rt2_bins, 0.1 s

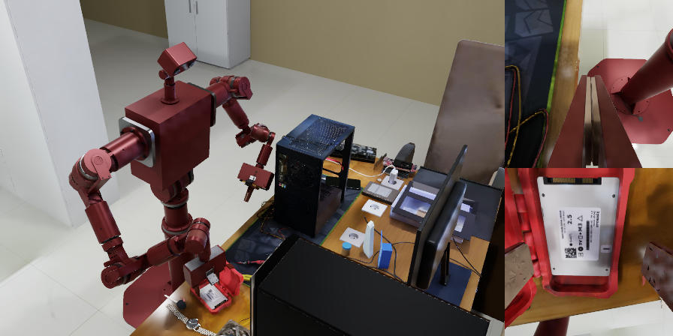R 399 -287 65, 0 3 -100, -28 -96 -3, 74. L 257 171 87, 2 -70 -71, -100 -3 0, 0. Base. Camera 1115 -1094 1292, -45 69 -56, 84 55 0

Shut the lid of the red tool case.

0 128 130 143 126 127 127 0 128 128 128 128 128 128 255 128 128 128
